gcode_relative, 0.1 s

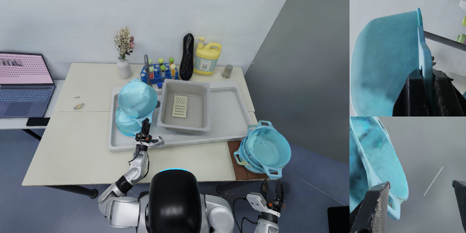R 77 -364 235, 92 -37 7, -23 -38 90, 44. L 358 97 195, 95 -17 28, 22 -30 -93, 5. Camera -21 27 868, 51 -7 -86, -4 -100 5

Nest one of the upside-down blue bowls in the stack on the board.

T1 G91 G1 X11.1 Y3.3 Z2.1 A3.4 B-1.6 C1.4 S44.6
T2 G91 G1 X-0.8 Y-1.0 Z0.8 A-3.1 B-1.4 C-2.2 S0.0
